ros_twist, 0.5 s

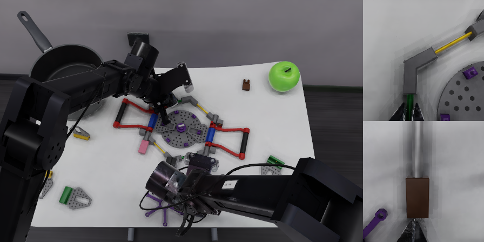R 197 -51 16, 20 -4 -98, -26 -96 -1, 0. L 461 -9 14, 15 -57 -81, -96 -27 0, 6. Camera 19 -13 841, 42 -2 -91, 0 -100 2

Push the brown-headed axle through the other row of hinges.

right_twist: {linear: {x: 0.013, y: 0.003, z: 0.002}, angular: {x: 0.00, y: 0.00, z: 0.00}}
right_gripper: {position: 0.000}
left_twist: {linear: {x: 0.000, y: 0.000, z: -0.001}, angular: {x: 0.01, y: 0.00, z: 0.00}}
left_gripper: {position: 0.000}
